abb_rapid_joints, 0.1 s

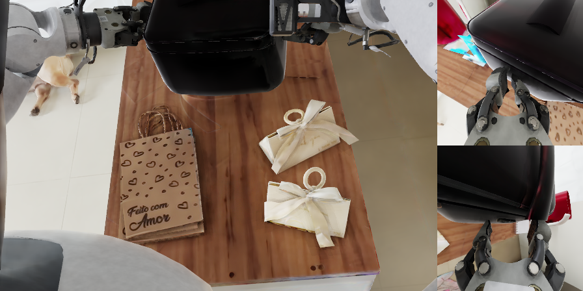R joints -3 -43 10 -68 -77 -43 -18, 616 -163 170, 45 75 -48, 74 -1 67, 76. L joints 34 -66 -59 -72 39 -37 -40, 616 70 163, 50 -78 -38, -84 -54 0, 2. Camera -7 -202 703, 54 20 -82, 11 -98 -16
T_ROB_R: MoveAbsJ [-2.5,-43.2,10.4,-67.6,-76.7,-43.3,-18.4], vmax, fine, tool0;
T_ROB_R: g_MoveTo 76.0;
T_ROB_L: MoveAbsJ [34.2,-66.1,-59.2,-72.1,39.0,-36.6,-39.8], vmax, fine, tool0;
T_ROB_L: g_MoveTo 2.4;

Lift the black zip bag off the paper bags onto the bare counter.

T_ROB_R: MoveAbsJ [-4.3,-44.4,9.8,-65.1,-78.3,-40.9,-23.1], vmax, fine, tool0;
T_ROB_R: g_MoveTo 75.0;
T_ROB_L: MoveAbsJ [31.8,-71.8,-57.0,-65.2,43.2,-39.2,-34.1], vmax, fine, tool0;
T_ROB_L: g_MoveTo 4.9;
